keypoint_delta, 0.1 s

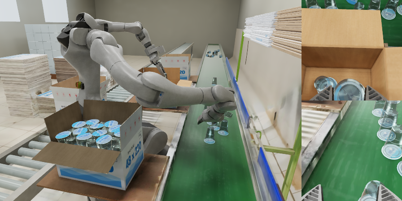R 304 507 1038, 0 68 74, 100 1 -1, 69. L 102 360 1564, 48 87 -12, -25 0 -97, 39. Camera 646, 0 34 94, 100 0 0

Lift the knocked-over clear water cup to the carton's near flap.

R531518462498503499508501498 L499563507502501514495501487
